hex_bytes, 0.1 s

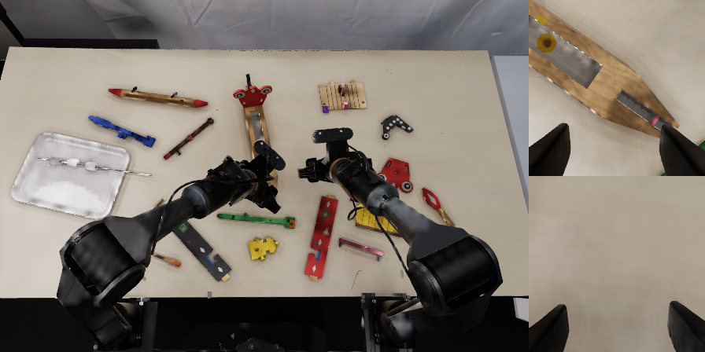R 166 853 345, -6 88 48, 99 -2 17, 68. L 4 857 294, 23 92 31, 71 6 -71, 58. Camera 933, 2 94 34, 100 -2 0

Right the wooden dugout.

80080080080080080049E7A58867F87B57EB8776B2
